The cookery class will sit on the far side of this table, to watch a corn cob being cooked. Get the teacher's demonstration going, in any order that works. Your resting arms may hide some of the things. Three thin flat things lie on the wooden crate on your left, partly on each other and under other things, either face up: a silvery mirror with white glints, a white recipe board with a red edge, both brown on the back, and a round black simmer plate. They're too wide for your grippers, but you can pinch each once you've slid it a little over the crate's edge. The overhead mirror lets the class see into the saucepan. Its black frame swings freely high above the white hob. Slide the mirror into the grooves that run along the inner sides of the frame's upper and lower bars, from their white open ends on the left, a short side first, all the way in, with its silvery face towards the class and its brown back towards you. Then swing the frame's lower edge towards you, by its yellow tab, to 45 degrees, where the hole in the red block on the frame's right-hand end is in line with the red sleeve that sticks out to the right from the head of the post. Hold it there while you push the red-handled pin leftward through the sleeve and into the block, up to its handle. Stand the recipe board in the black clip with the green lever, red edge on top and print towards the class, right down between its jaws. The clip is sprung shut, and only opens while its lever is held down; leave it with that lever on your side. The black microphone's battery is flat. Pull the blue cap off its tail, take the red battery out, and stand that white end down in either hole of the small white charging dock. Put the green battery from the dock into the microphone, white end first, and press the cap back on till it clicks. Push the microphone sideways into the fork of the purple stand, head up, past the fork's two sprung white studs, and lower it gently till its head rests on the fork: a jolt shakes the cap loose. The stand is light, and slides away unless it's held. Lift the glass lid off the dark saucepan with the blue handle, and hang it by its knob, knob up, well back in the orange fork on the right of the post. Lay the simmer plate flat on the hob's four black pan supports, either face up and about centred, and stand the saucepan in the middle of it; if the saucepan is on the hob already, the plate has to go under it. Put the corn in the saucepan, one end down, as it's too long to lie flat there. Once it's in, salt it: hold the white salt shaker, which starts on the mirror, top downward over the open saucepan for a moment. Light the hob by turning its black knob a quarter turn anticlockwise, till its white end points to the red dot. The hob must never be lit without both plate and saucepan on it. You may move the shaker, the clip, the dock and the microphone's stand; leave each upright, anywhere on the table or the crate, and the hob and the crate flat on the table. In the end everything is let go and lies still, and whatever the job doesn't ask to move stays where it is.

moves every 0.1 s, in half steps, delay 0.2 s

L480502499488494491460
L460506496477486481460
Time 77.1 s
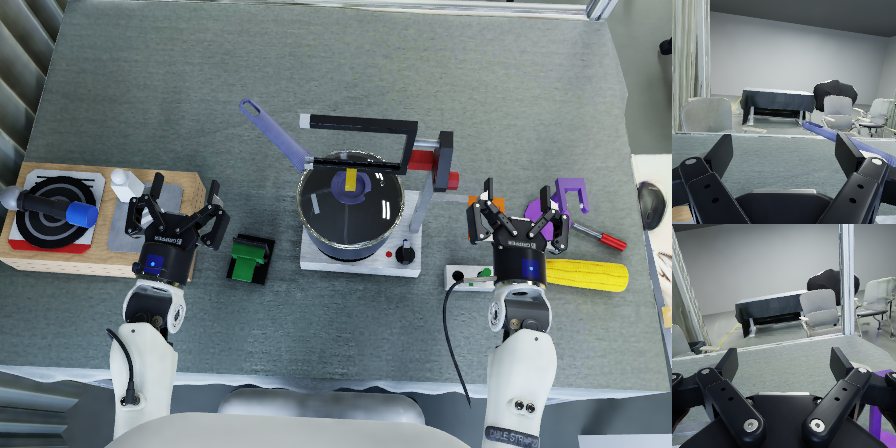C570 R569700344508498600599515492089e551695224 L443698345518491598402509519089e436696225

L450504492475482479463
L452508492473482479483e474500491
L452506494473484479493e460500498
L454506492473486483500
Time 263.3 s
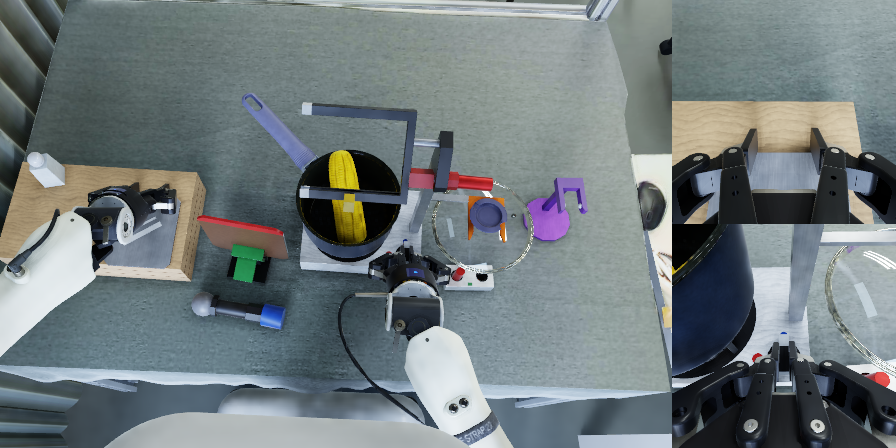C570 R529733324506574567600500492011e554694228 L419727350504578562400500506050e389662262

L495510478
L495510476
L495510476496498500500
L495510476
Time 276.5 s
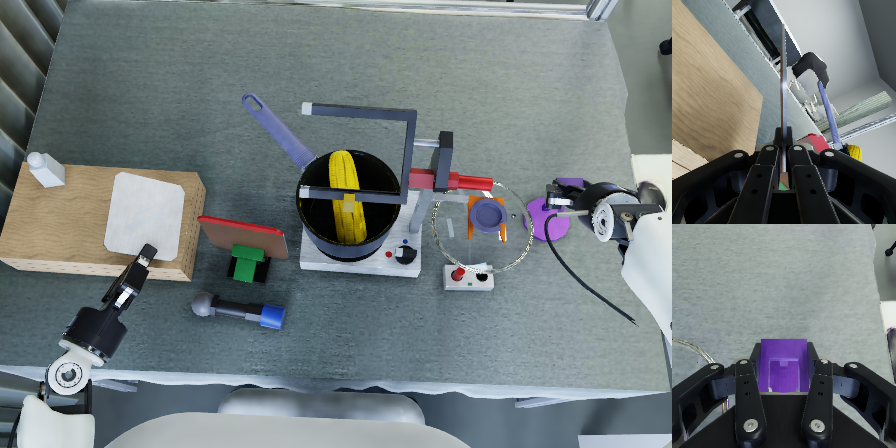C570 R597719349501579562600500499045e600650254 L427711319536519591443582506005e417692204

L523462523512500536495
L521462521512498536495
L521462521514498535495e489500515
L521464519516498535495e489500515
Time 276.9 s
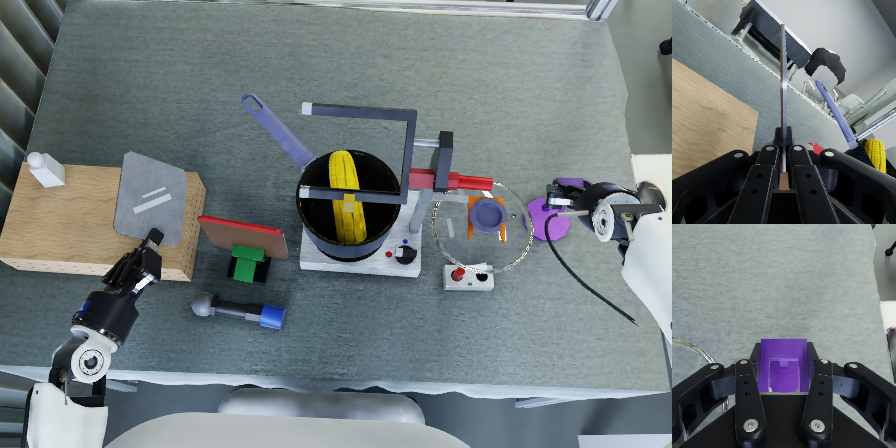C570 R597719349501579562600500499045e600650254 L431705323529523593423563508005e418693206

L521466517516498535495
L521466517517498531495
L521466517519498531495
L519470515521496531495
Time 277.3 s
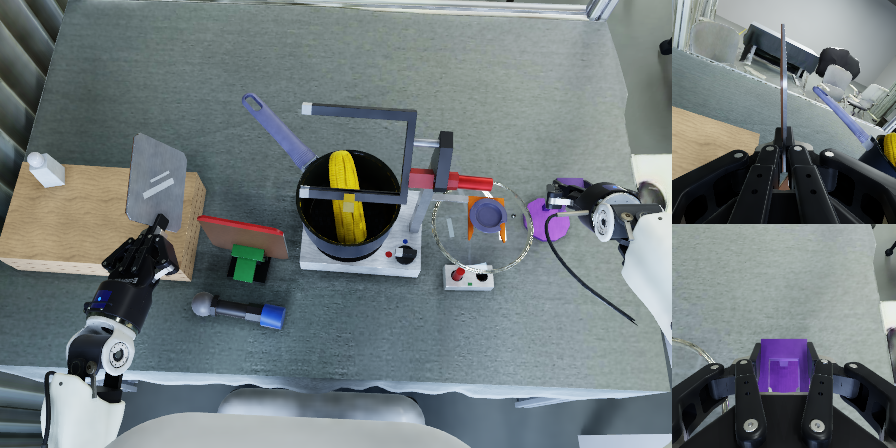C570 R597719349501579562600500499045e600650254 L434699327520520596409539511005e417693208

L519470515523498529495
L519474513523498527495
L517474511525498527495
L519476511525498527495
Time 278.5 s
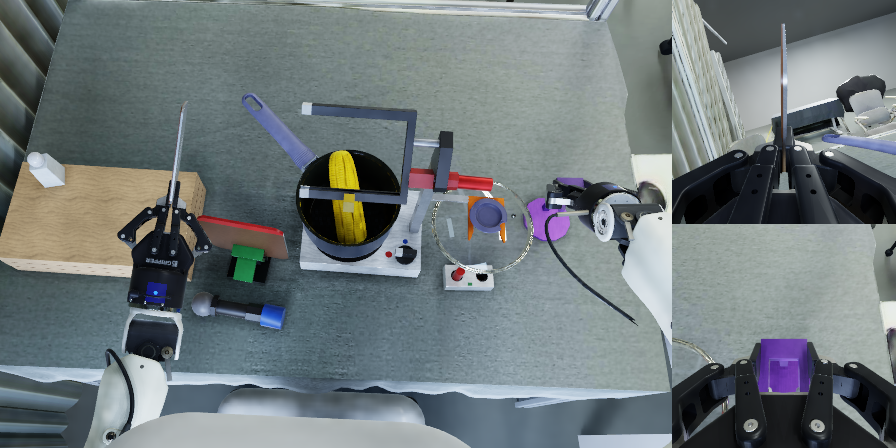C570 R597719349501578562600500499045e600650254 L442685334511478597405470504005e419695217

L515476511525500529495
L512476509525502529495
L512478507525502529495
L512478507525504529495
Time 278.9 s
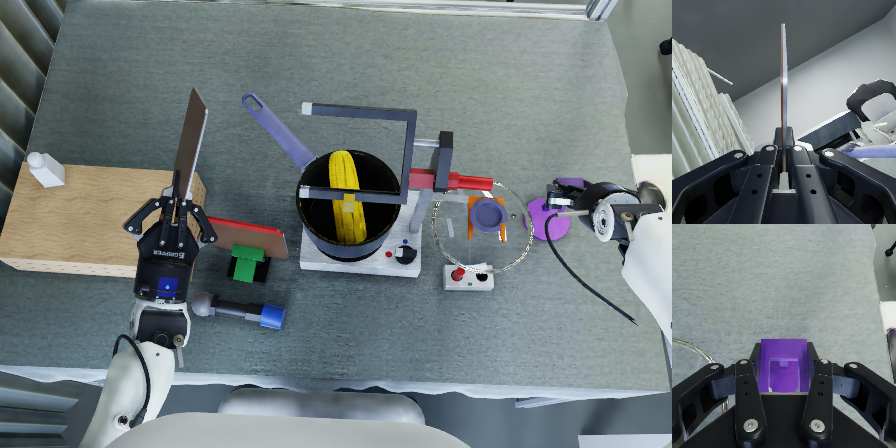C570 R597719349501578562600500499045e600650254 L445680336516464592413450496005e418694222

L512480507525504527495
L510480506527506529495
L512480505525506529495
L510480506525506529495
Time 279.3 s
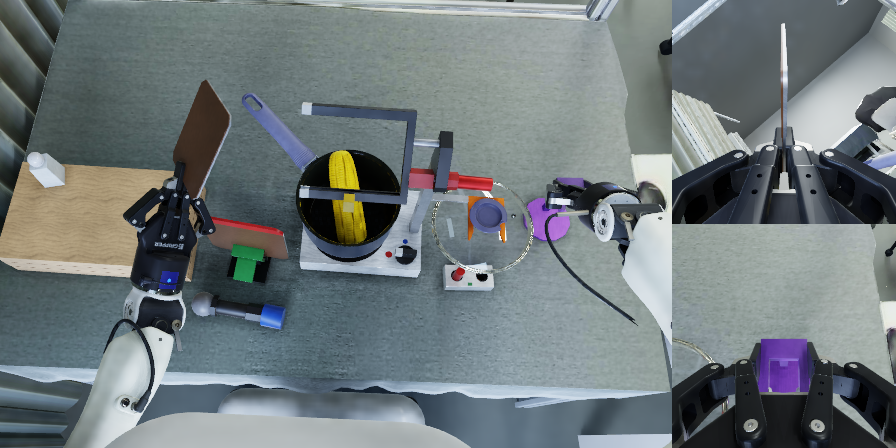C570 R597719349501578562600500499045e600650254 L447676337527452583425435487005e415693228

L510480504525508529495
L508482506525508529495
L508482506525508529495
L510482506523508529495
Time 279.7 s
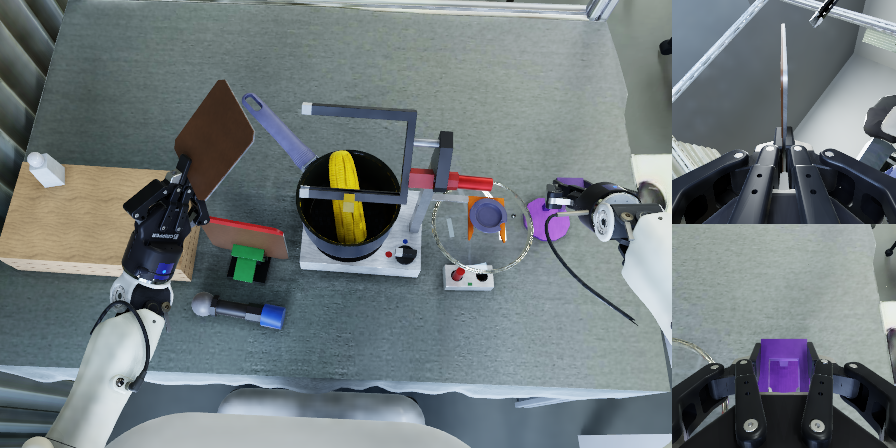C570 R597719349501578562600500499045e600650254 L449673338542445572440424477005e412691235

L508482504525508529495
L508482504525508527495
L508482506525508527495
L510480504525508529495e476472541
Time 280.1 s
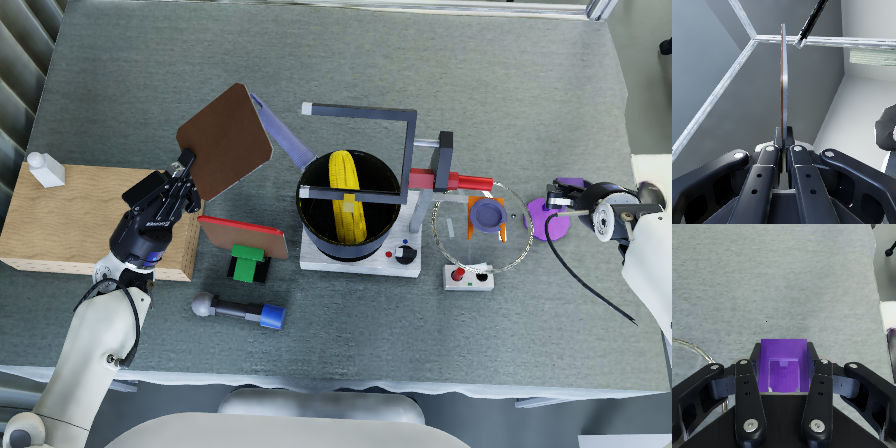C570 R597719349501578562600500499045e600650254 L451670338558444559455418466005e409688242

L508482506525508529495e476472541
L508482504525508529495
L508482506523508529495
L508482506525508529495
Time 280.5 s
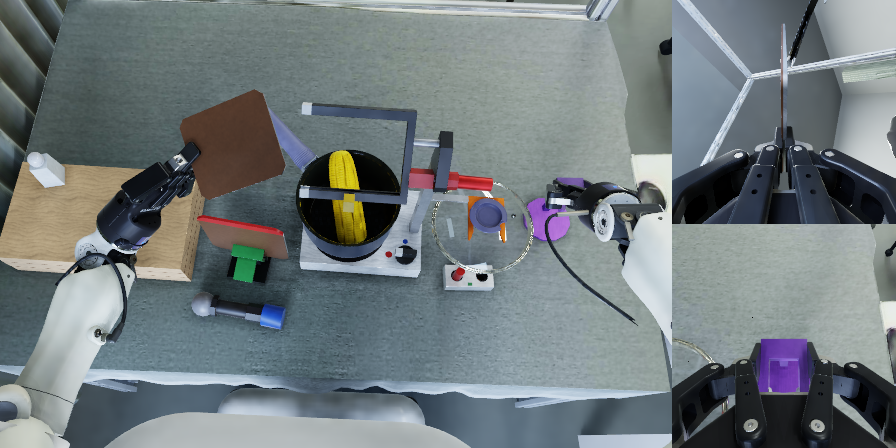C570 R597719349501578562600500499045e600650254 L453667339572448546470417453005e405683250

L506480506525508529495
L504486504515504515495
L502486504513502513495
L506490502517506521495
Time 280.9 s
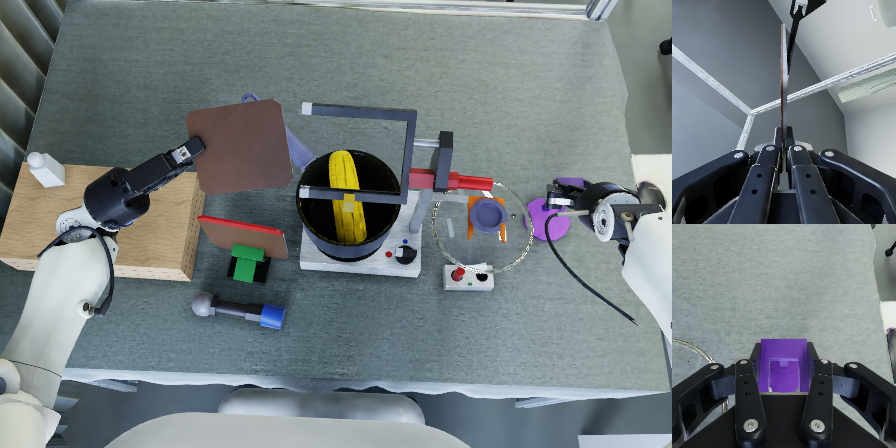C570 R597719349501578562600500499045e600650254 L455664339584457533483421441005e403678257

L502486502517506517495
L502486504517504517495
L506490504519506523495
L504486504515504517495
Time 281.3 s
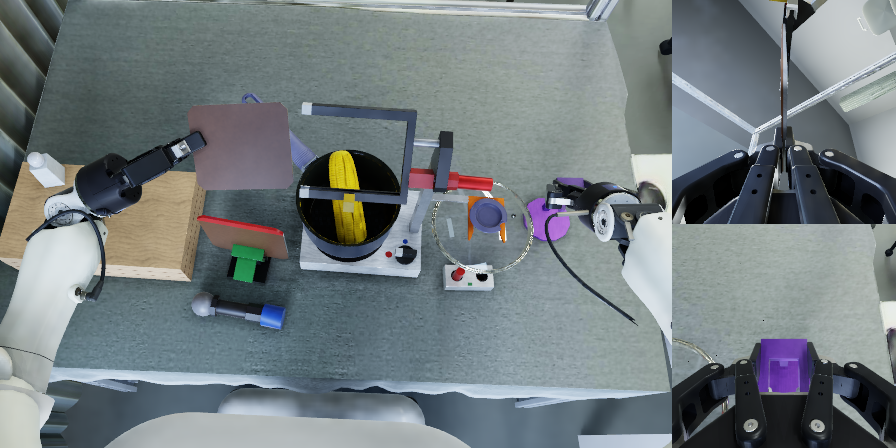C570 R597719349501578562600500499045e600650254 L456662340590464526490426433005e402674261

L500490504506502506495
hold
hold
hold
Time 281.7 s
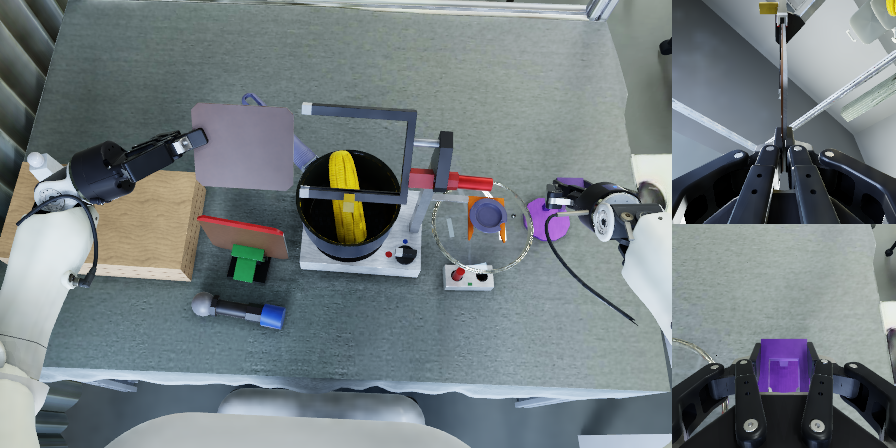C570 R597719349501578562600500499045e600650254 L457661340593471521495431428005e402672264

hold
R500492500 L508494500502500500495
R500484500 L514492499504502502495
R502486500502504500490 L516494499
R502492498500506500490 L516498499
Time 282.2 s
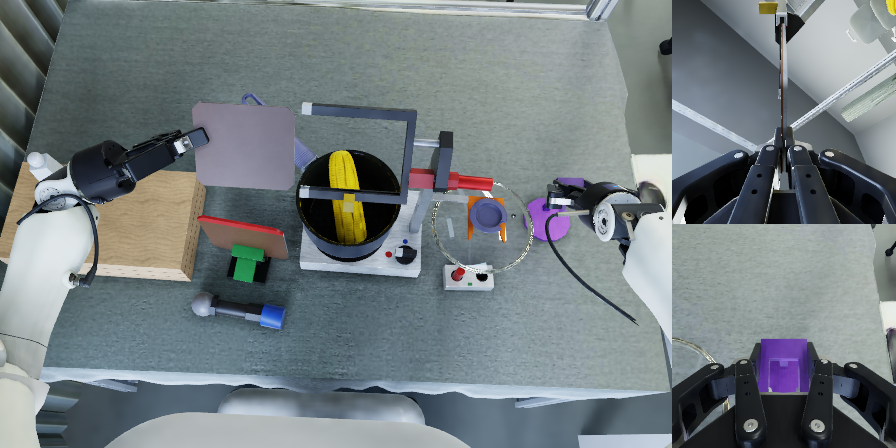C570 R597718349501579562600499499045e600649254 L458660340593471521495432427005e402671264

R507498488500514502490 L518500499
R513500481500522502490 L520500497
R519504473500530500490 L520502497
R519504471500534500490 L520502497
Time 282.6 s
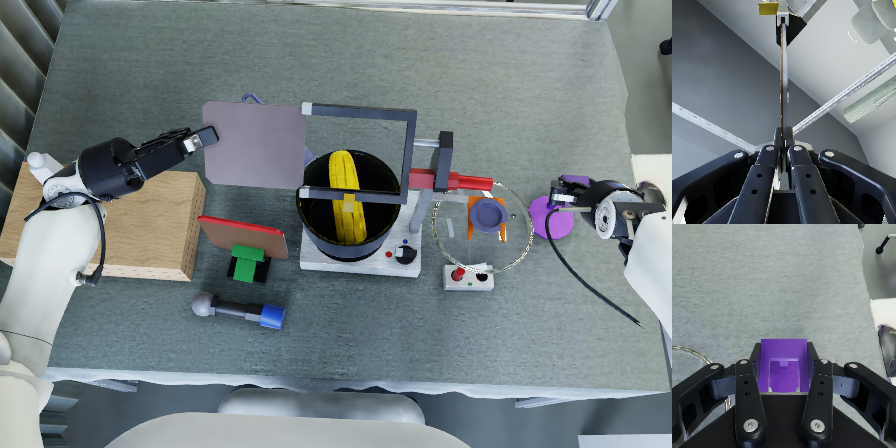C570 R599716348506578562600500491045e601649252 L461659340594471520495433426005e403672265

R519504469498534500490 L520502497
R519504469498534500490 L520502497
R519504469500534502490 L530502499
R521504469500534502490 L538502498
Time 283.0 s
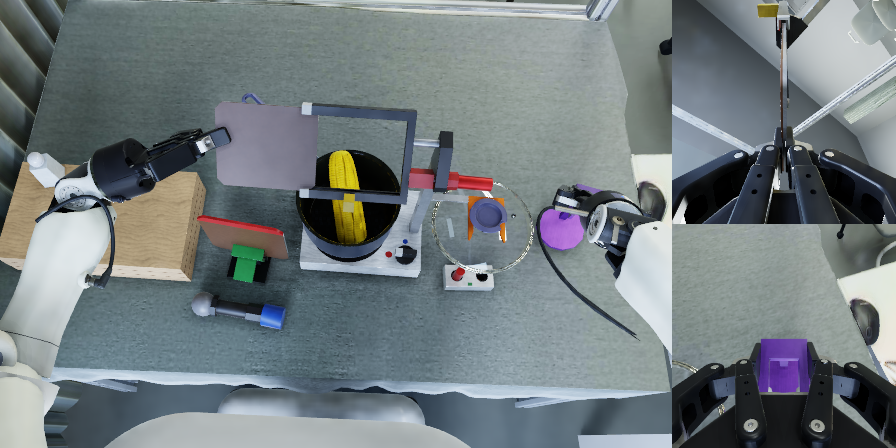C570 R603716342521578559594499467045e602649249 L465659340594471520495433426005e405673265

R517506473500528500490 L542502496
R507506482500518500490 L542502496
R500510490498510502490 L544502496
R500510494 L544502496
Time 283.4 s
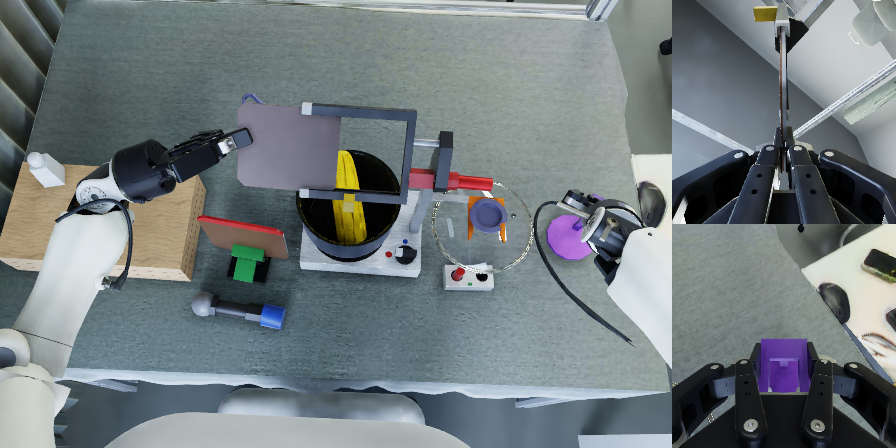C570 R608716337534578553585500447045e602651248 L473659339594471520495433426005e408674265

R500514496 L544502496
R500518496500502500490 L544502496e508500506
R498516496500502500515e492518496 L542502496e504496508
R498510496498502500515e494514496 L534500496
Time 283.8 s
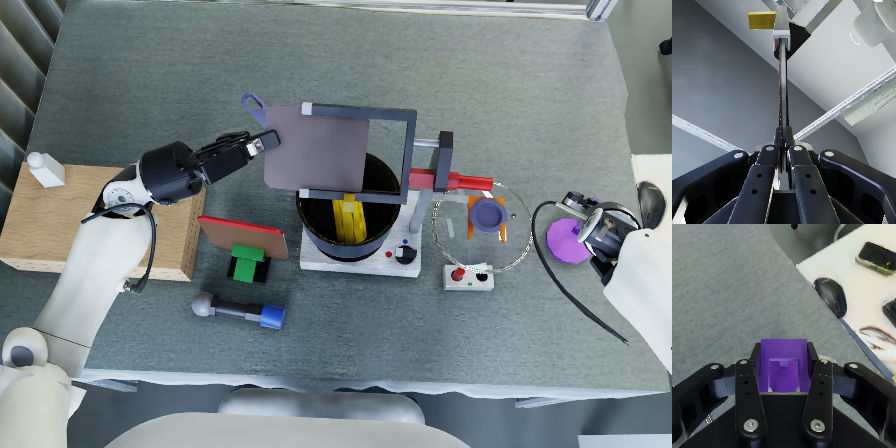C570 R608717336535578552583500444045e602652248 L482660339594471520495432426005e412676265

R498508496498500500514 L526500499
R498506496 L524500499
R498506496 L520500499
R500506496 L518500499e494490508
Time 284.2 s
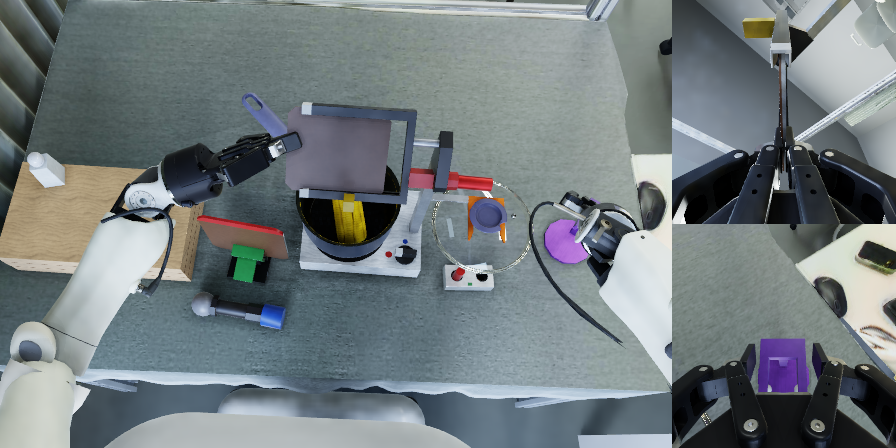C570 R608718336535578552583500444059e601654248 L488660338594471520495432426005e413676266

R500504496 L514500499e488488509
R498504498 L510500500
L512500499
L514500499
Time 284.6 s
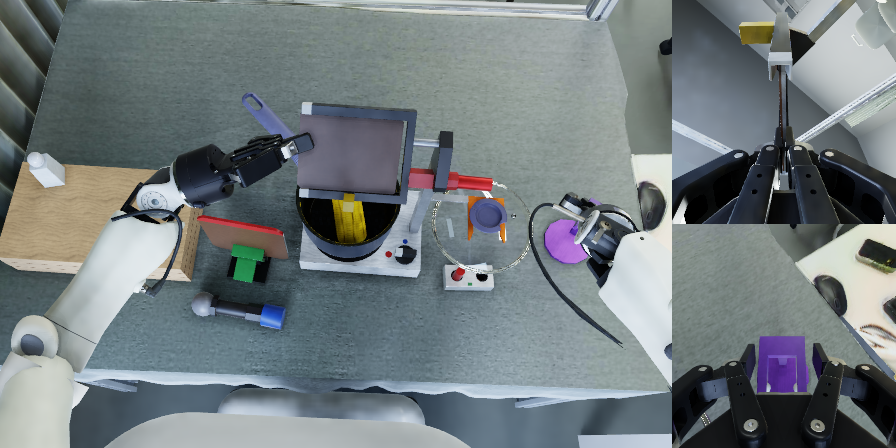C570 R608718336535578551583500444059e601654248 L491660338594471520495432427005e413675268

L508500500
L506500500e492492506
L506500500e492492506
L504500500
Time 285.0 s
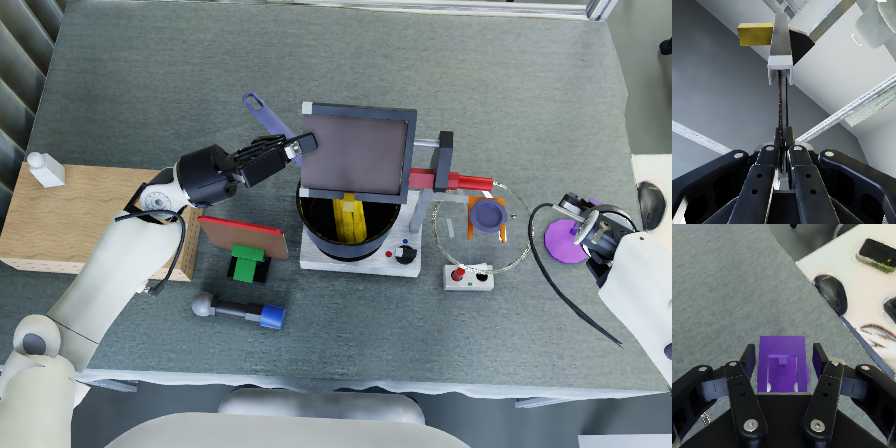C570 R608719336535578551583500444059e601654248 L492660338593471520495432427005e414675268

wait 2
L504500498
L504500498
L504500498
L504500498
L504500498
L504500498
L504500498
R493480488 L504500498498500500517
R485462475 L504500498498500500517
R489464476502498500529 L502502498500500500514
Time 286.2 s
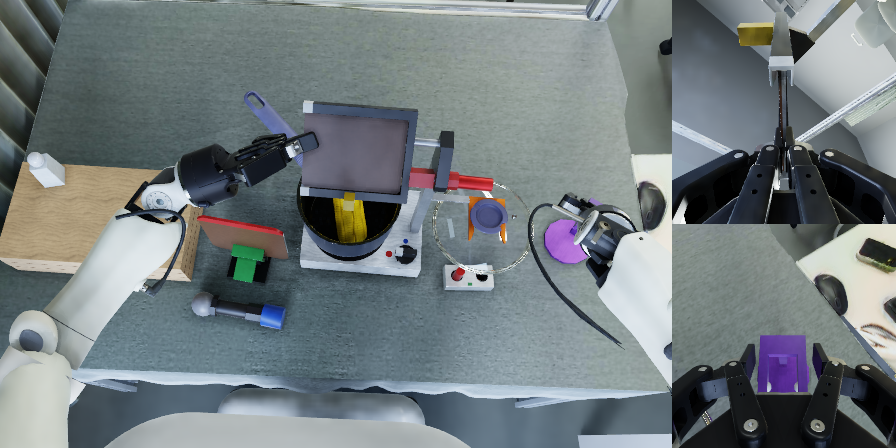C570 R607718335535578551583500444059e601654247 L493660338593471521495432427006e413674269

R493476484502494500529 L498504500
R499486488502488500519 L480504501e476484505
R502490490502482500500 L462502504e466478504
R506494490504476500500 L454502506
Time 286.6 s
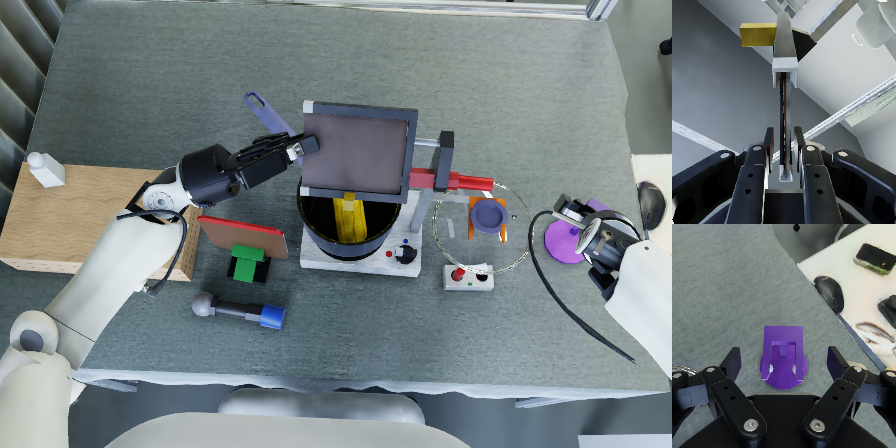C570 R605712332534578553585500447086e605651243 L493660338593470520494432427021e412673269

R508496490506468500500 L460502504498500502500
R511496485506466498500 L450508498484502501500
R511496485506468498500 L440516495474502499500
R509496488506468498500 L432524491468502499500
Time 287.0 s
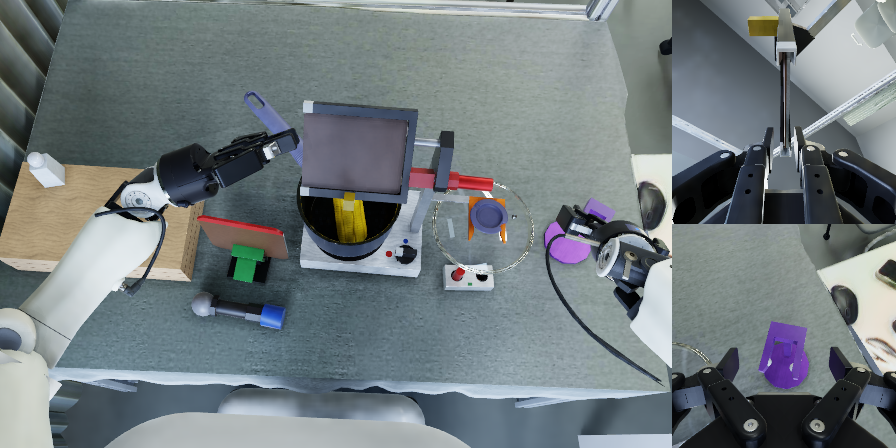C570 R605711330521575562594502465087e609647237 L485660338593471521494430429021e406670268

R513498485506466498500 L431526489464502498500
R513498485506466498500 L439526489464502498518
R515498485506468498500 L451528488464502500518
R511498487506468498500 L465526488464504500511
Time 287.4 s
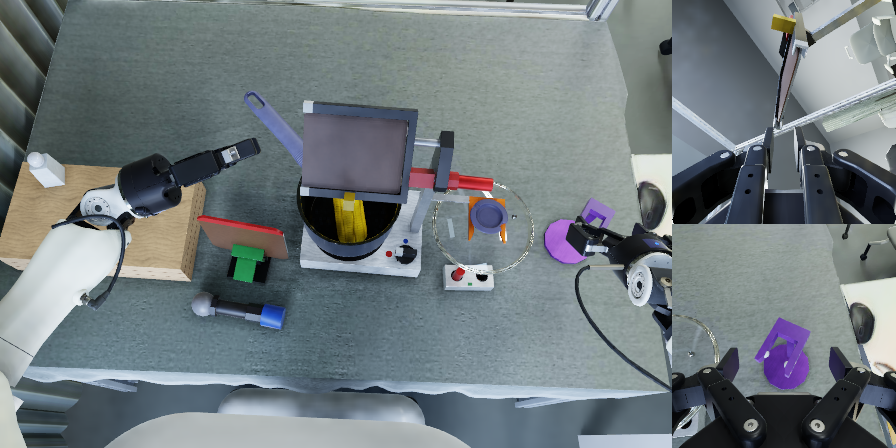C570 R605710328505572570600502491087e612642232 L471663337593474526491415448025e397668263

R513498487506468498500 L475524485462504498500
R512498489506470498500 L485524485462502498500
R512500491504472498500 L489526484464502498500
R506504500504478498500e496516502 L491524486464502498500
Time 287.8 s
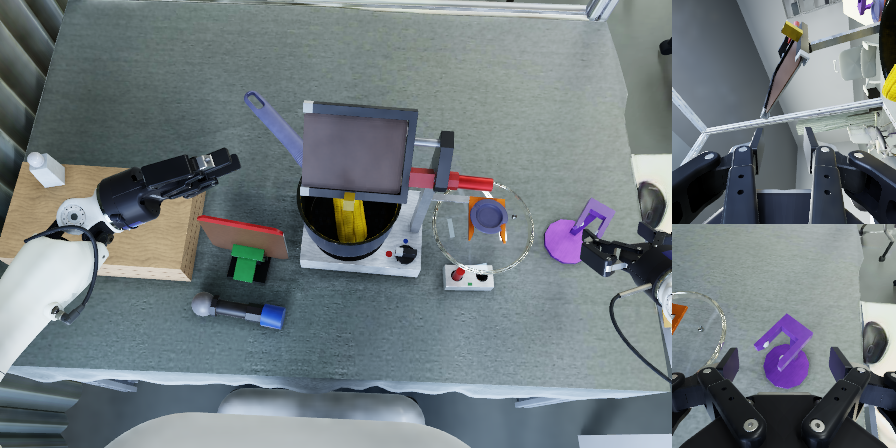C570 R606710326488568572599501516087e613640229 L465668335593479530488405473039e390667258

R502504510504484500500e492522508 L495524486462504498500
R491524520502490502500 L495524486464504498500
R490534537 L495524486464502498500
R487518529 L495524486462502498500
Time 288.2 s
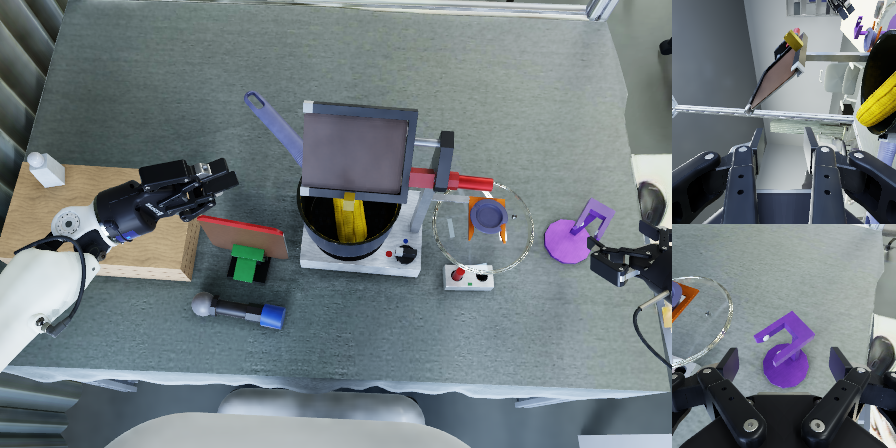C570 R607712326477567571595499531087e612642230 L464673332593486533485401500039e387666255

R495500512 L497524484464502498500
R502496504 L497524484464502500500
R502496502 L495526484462500500500
R500496502 L495526482464496504500
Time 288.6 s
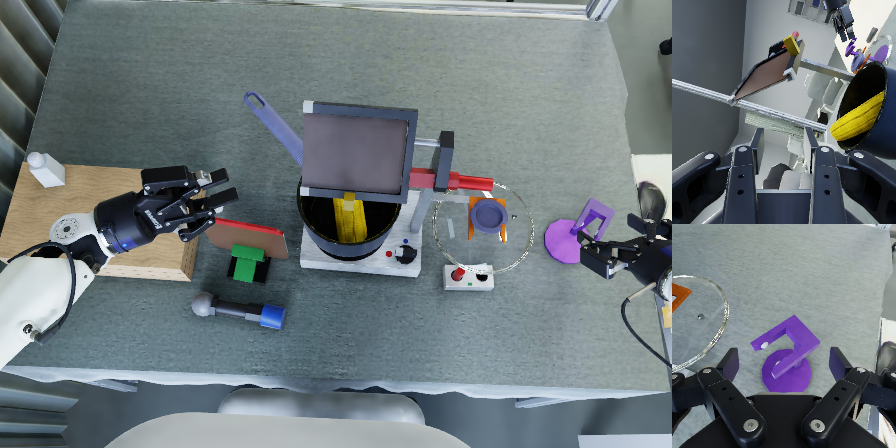C570 R606716330476566571595500532087e610647234 L464677329594493534483405527039e384664252

L497528480464494508500
L497528478466492512500
L495528476467490514500
L495530474471488517500
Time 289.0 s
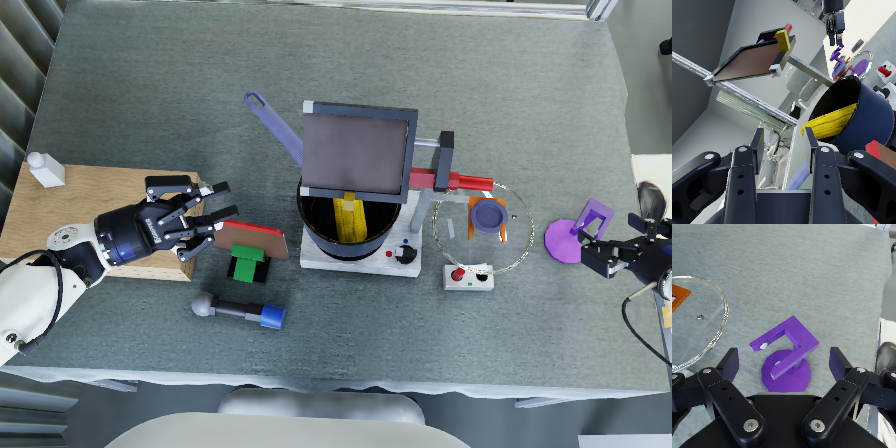C570 R606715330476566571595500532087e610647234 L463683326592505538484415550039e381662249

L497530474473488521500
L499526472475486523500e480474491
L497524474479484525500e482474495
L497522474481486529500
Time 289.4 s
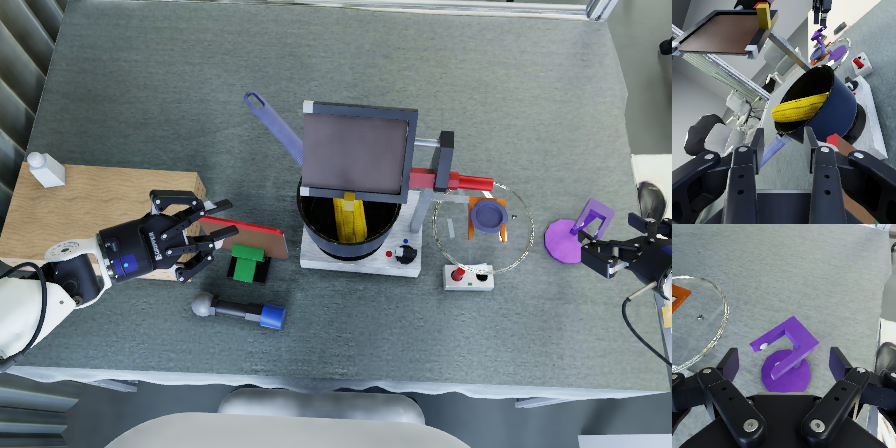C570 R606715330476566571595500532087e610646234 L462689322586526544488426566039e377659246

L499522476483486529500
L501520476483486527500
L501522476483486527500
L501524476483488527500
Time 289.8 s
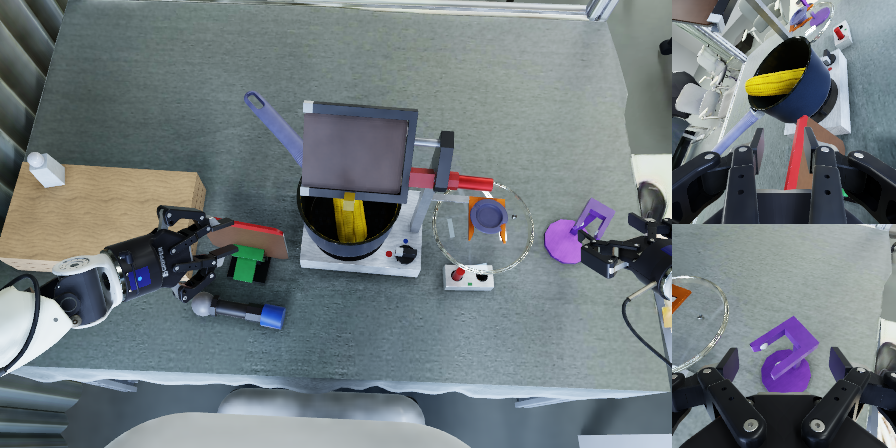C570 R606715330476566571595500532087e610646234 L461695317572549549494435576039e375655246

L501526476481488527500
L499528476481490529500
L501530476481492529500
L499536476481496527500
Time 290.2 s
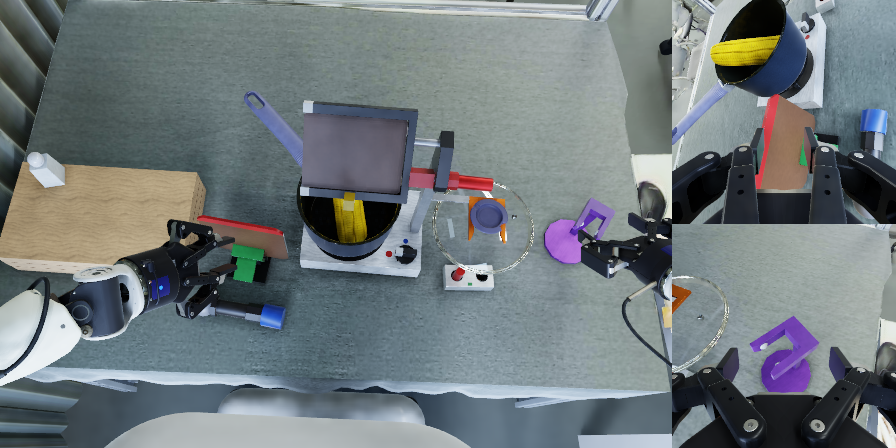C570 R606715330476566571595500532087e610646234 L460701312554570547498446584039e377657249

L499540476479498527500
L495546478479498529500
L495548480479500529500
L493552480477504527500
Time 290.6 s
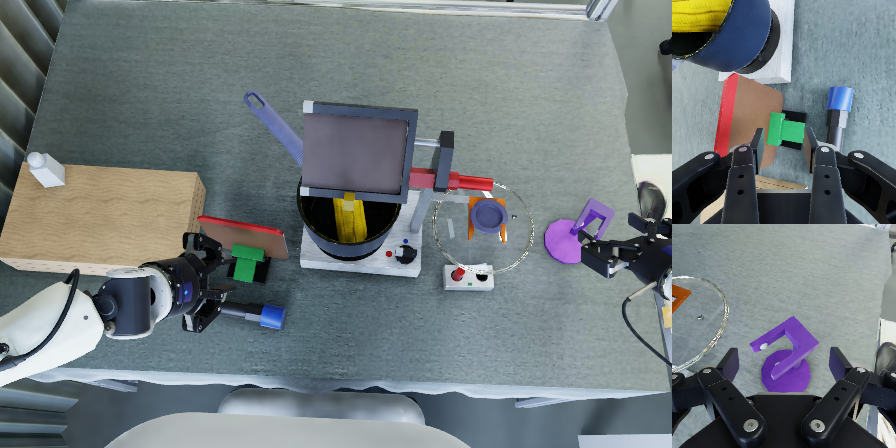C570 R606715330476566571595500532087e610646234 L459709306536586537504460591039e382659255

L491554480477506527500
L491554482477504525500e534498541
L495550484481504521500e530492541
L492536494489504519500
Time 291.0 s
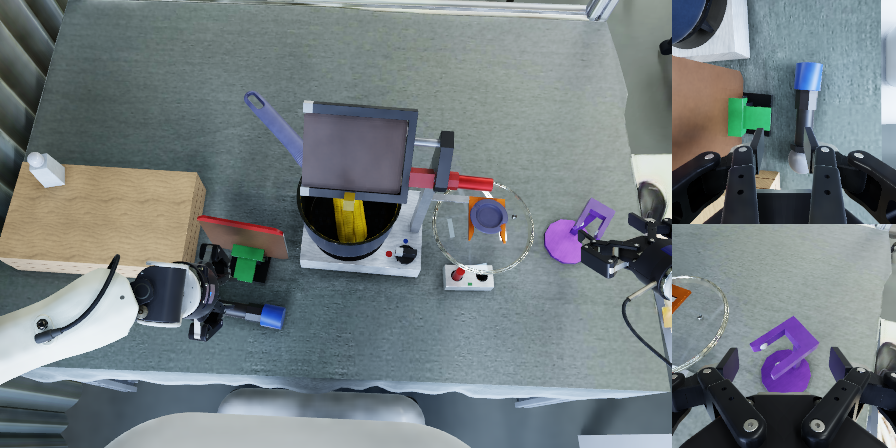C570 R606715330476566571595500532087e610646234 L457721301518596520512478597039e389662261

L498530498492502510500
L500526500
L500524500498500502500e507492514
L500522498e507488516
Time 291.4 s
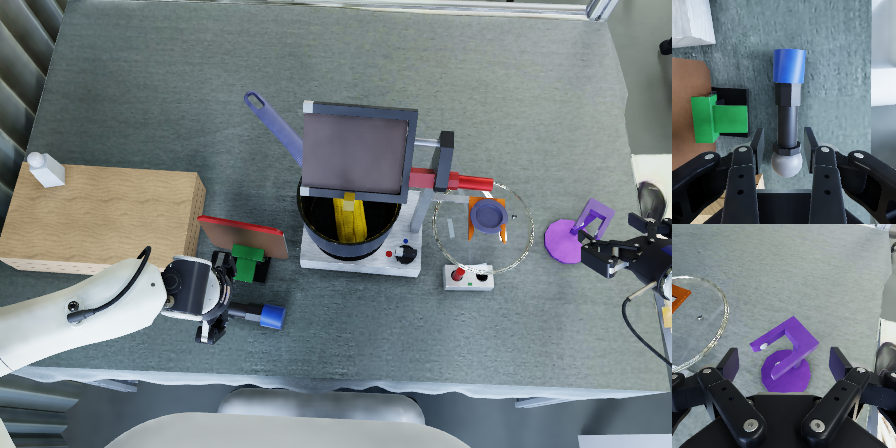C570 R606715330476566571595500532087e610646234 L456729300508599511515487598039e394662267

L500512504
L500512502500502502500
L500514500
L502516500498500502500
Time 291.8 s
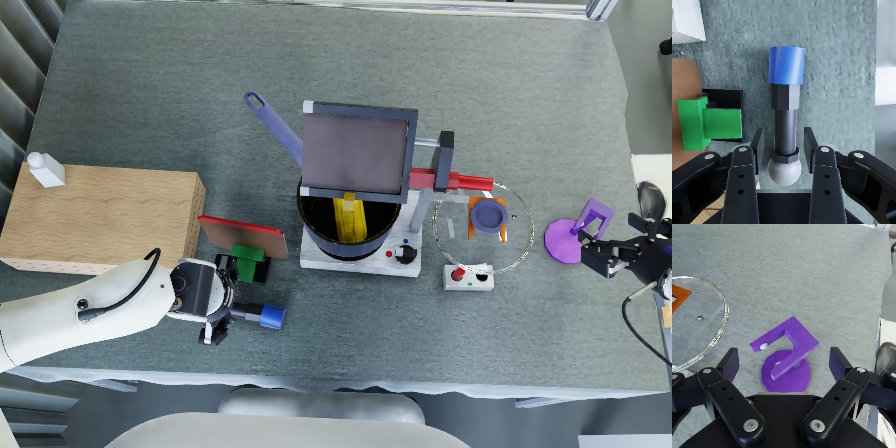C570 R606715330476566571595500532087e610646234 L456733300507599510516489598039e395661268

L500514498
L502506498e502492508
Le500490508
L498498504
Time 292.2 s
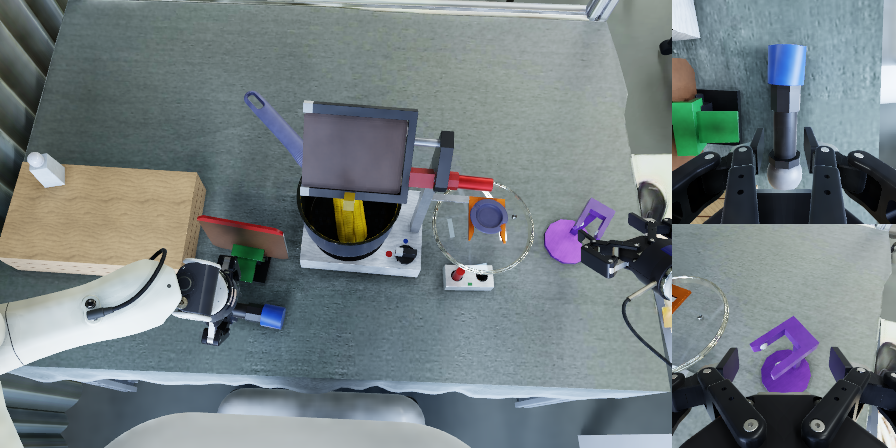C570 R606715330476566571595500532087e610646234 L456735300505599509516490598039e396662269

hold
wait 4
R498508508 L500516502
R497516516 L502528504
R491520516 L504532498
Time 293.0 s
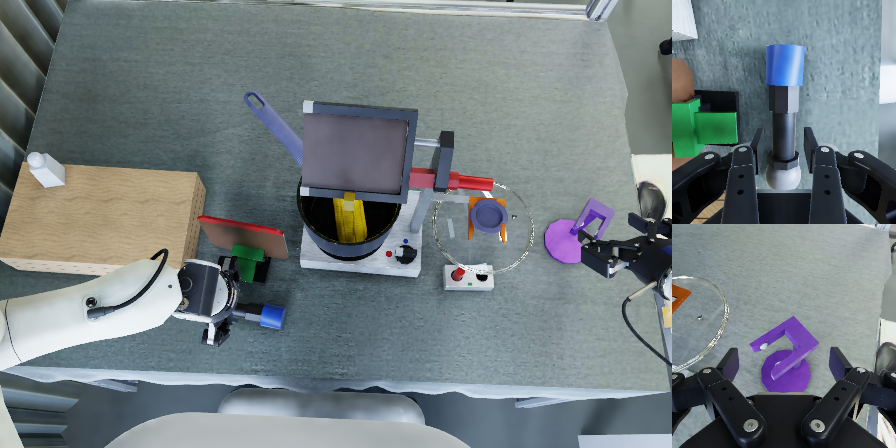C570 R606715331477566571595499532087e610647235 L456736300506599510516489598039e396661270

R492512510 L504518496
R494510508 L502514496
R496510508 L502516500e506494510
R494512508 L502518498e506494510
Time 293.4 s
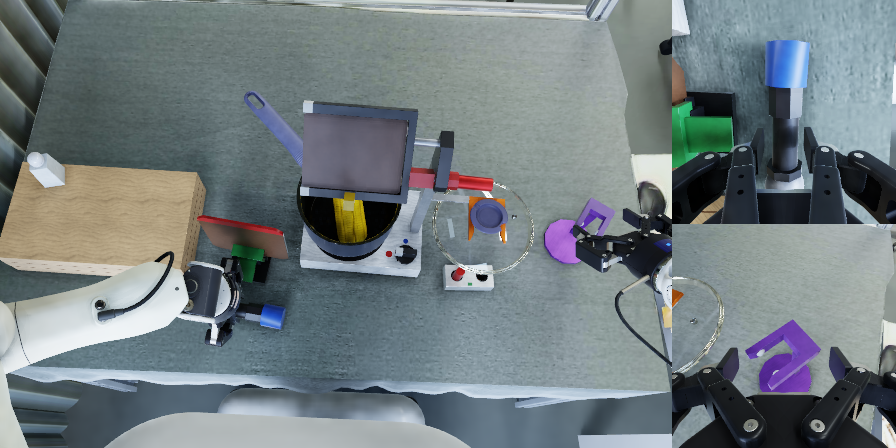C570 R605718333477566571595500531087e608649237 L456740301505599510516489598039e398663269

R494510508 L500512504
R494510506 L502514502
R494510506 L502516502
R496508504 L504512498
